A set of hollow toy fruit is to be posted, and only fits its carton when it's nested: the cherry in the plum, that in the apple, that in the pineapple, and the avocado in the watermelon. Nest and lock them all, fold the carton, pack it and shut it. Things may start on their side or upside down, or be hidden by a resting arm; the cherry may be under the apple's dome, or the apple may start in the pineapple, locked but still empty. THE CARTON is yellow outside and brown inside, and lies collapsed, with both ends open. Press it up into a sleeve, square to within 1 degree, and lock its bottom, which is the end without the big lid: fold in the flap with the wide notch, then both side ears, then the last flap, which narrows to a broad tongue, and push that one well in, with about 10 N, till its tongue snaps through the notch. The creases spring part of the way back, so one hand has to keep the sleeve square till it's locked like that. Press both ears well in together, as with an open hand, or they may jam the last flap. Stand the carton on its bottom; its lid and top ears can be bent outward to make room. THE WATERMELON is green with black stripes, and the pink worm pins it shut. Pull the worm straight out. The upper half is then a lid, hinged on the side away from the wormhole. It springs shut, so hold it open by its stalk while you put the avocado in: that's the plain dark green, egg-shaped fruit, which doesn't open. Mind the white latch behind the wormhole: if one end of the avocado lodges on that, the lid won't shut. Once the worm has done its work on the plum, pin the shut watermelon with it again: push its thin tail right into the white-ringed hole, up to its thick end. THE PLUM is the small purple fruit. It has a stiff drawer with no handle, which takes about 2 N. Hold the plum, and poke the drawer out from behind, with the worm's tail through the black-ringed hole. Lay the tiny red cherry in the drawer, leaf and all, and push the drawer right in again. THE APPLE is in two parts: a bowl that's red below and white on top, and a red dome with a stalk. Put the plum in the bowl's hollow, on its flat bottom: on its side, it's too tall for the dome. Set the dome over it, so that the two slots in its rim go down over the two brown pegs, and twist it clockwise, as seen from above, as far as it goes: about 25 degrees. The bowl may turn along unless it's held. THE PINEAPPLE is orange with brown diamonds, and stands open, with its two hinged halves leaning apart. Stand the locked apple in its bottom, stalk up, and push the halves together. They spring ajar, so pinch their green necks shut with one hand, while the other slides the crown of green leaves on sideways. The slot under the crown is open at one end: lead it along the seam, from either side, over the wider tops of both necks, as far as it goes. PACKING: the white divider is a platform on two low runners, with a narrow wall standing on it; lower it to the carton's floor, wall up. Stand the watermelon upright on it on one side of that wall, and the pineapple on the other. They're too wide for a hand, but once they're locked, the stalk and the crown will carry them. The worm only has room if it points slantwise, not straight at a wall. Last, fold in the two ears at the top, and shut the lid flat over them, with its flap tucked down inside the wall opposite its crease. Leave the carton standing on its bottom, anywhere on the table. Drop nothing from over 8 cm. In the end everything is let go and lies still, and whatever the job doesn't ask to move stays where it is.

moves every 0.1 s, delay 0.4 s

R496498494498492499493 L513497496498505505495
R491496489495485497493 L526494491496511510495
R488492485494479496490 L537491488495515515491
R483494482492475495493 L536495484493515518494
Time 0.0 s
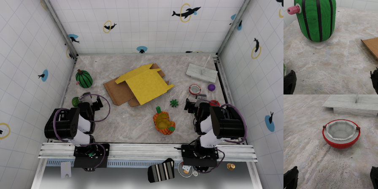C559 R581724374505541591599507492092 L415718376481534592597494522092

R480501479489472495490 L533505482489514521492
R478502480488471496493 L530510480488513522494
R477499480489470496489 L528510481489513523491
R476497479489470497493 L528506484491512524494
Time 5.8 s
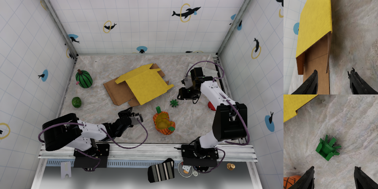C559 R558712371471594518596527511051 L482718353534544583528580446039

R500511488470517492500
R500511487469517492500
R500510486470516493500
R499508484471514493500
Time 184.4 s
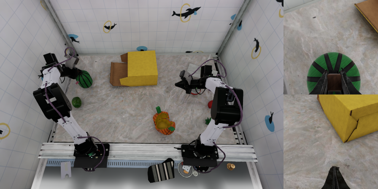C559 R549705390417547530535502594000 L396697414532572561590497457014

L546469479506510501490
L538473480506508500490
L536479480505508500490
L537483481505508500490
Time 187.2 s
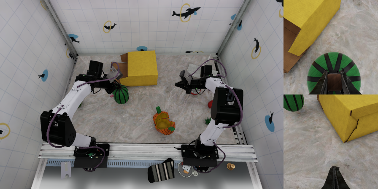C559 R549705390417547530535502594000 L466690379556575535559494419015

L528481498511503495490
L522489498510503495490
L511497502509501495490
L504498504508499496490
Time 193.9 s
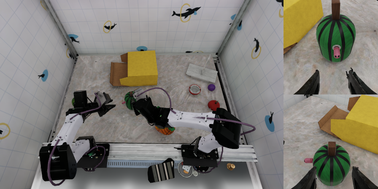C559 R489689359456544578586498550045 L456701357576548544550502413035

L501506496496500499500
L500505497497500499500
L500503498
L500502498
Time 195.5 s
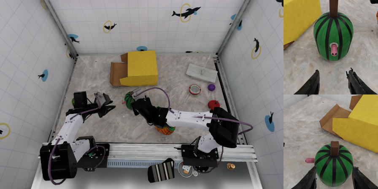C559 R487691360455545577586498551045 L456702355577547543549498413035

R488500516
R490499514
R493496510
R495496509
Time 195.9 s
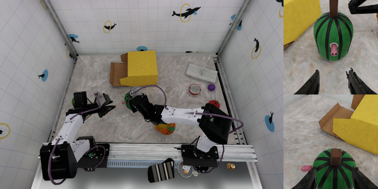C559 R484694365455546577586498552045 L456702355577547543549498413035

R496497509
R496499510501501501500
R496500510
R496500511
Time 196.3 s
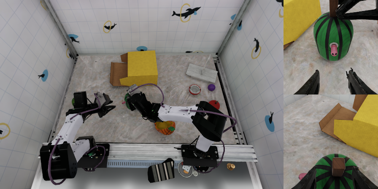C559 R481697368454546576585499552045 L456702355577547543549498413035

R498498509
R499497507
R499495504
R498495503501500501477
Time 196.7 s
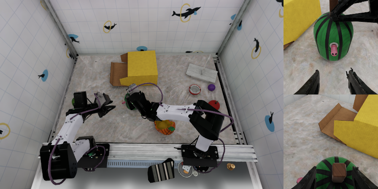C559 R480698370454546576586499552045 L456702355577547543549498413035

R498495503501500501477
R499496503501500500488
R500498502
hold
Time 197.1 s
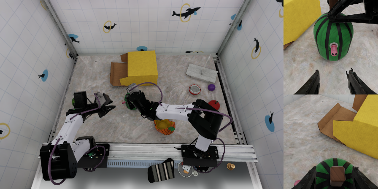C559 R480698371455546577586499551040 L456702355577547543549498413035

hold
R500501500500500500477
R500500500500500500477
R500500500500500500486
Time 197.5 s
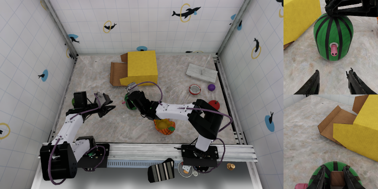C559 R479697372454545577586499551023 L456702355577547543549498413035

R500500500500500500486
R500500500500500500486
hold
hold
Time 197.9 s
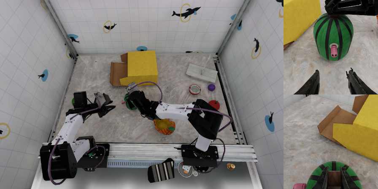C559 R479697372454545577586499552015 L456702355577547543549498413035

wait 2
L504500509502498500500
L508501517503496500500
L513503519504496500500
L514505521504496501500
L513506521504495502500
L512506522504495502500
L512506522504495502500
L511505521505495501500
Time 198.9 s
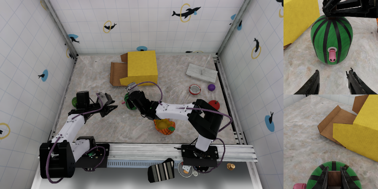C559 R479697372454545577586499551015 L460704356578546542549497413035

L508502519505495501500
L506501516504495502500
L505501514504496502500
L505503511502497502500
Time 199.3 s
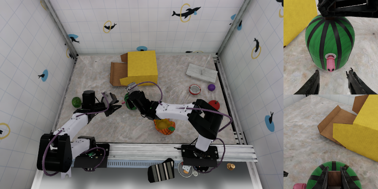C559 R479697372454545577586499551015 L465707359579546541548497412035

L504504510502497502500
L504505509501497502500
L505505508501497502500
L503503508502497502500
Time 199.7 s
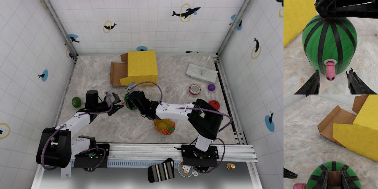C559 R479697372454545577586499551015 L468709360579546541548497412035

L501501509503497502500
L499500510503496502500
L499500510503496502500
L499500509503496502500
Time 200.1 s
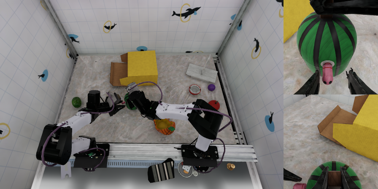C559 R479697372454545577586499551015 L469711360579547539547495412035

L499500509503497502500
L499500507502497502500
L500499506
L500498504
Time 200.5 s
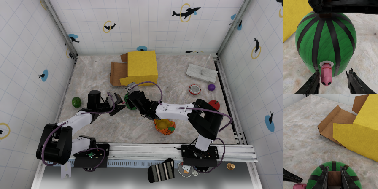C559 R479697372454545577586499551015 L470711360579548539547495412035

L500498503
L500498502
L500498501
L501498501
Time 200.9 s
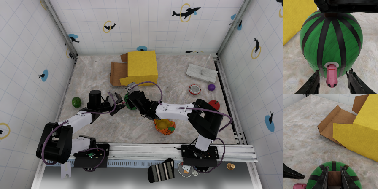C559 R479697372454545577586499551015 L469712362577548542549497413035

L501498501
L501498501
L501498501
L501498501
L501498501
L500498501
L500498501501501499482
L501498501501501499482
L501497500501501499490
L501497500
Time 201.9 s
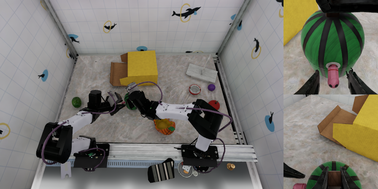C559 R479697372454545577586499551015 L469712362576549543550498413035

L501497500
L501497500
L502499496500503500482
L503501492499504500482
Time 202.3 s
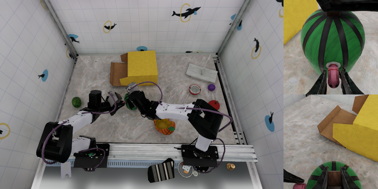C559 R479697372454545577586499551015 L469712362576549543550498413018

L497502488498504500490
L490503485498504500490
L486503481498504500490
L484504479498504500490
L484504478499504500490
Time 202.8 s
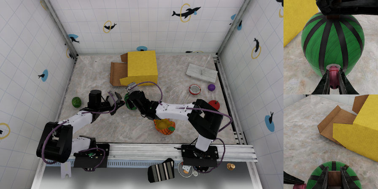C559 R479697372454545577586499551015 L470711362577548542549498413011

R502501501 L484504477499504499490
R503501501 L484504477499504499490
R503502501 L487505477499504499490
R503501501 L490505479499504499490
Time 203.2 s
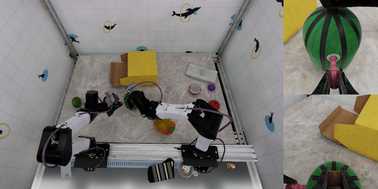C559 R479697372453545576585500552015 L465711360577549541548497413011

R503502500 L493505483499502499490
R503502500 L494505485
R503501500 L494506487497501499490
L493507487496500499490
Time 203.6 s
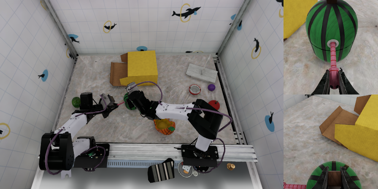C559 R479697372453544576585500552015 L460710357577548541548498412011

L493506488497499499490
L495505489497500499490
L498506488496501499490
L501508488495501499490
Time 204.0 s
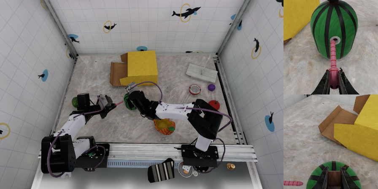C559 R479697372454545577585499552015 L457709357577547543549501413011

R502500500500501500514 L502507488495501498490
R502500500500501500508 L502507489496501498490
R501500500500501500506 L502507489496501498490
R499501498 L501507489496501499490
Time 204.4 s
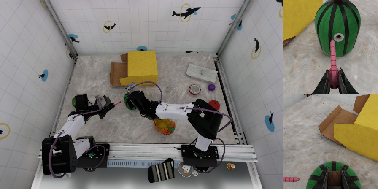C559 R479697372454545577585499552015 L455709357576547545550502414011

R498501498 L501507490496501499490
R498501498 L500506493497501500490
R498501498 L500504496
R498501498499499501522 L500502498
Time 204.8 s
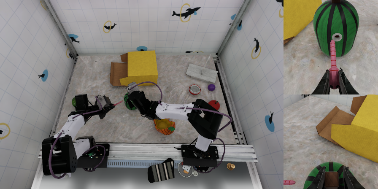C559 R480697373456544578586498550022 L455709356577546545550501413011

R498501498499499501522
R499501498499499500512
R499501498
R499501499
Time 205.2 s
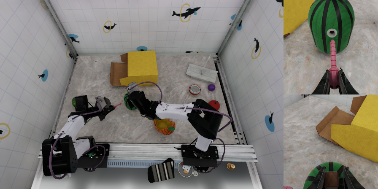C559 R480697373456544578586498550027 L455710354577548542549498413011

hold
hold
hold
hold
hold
